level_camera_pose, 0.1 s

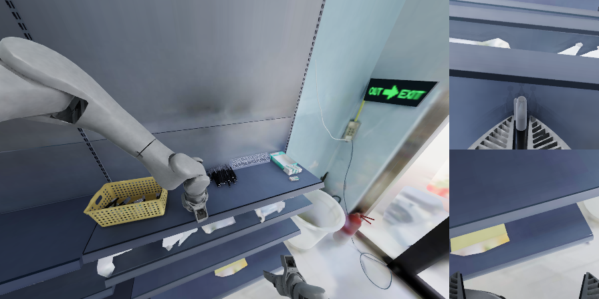R 255 860 272, 1 87 49, 100 -1 1, 119. L -142 573 422, -17 92 35, -91 -1 -42, 11. Base. Camera 593, 0 50 86, 100 0 0
R564715318501587549600499501119 L464643355483592535409499458011 B500500500

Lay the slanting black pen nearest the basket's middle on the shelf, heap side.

L464643355483592535409499458008
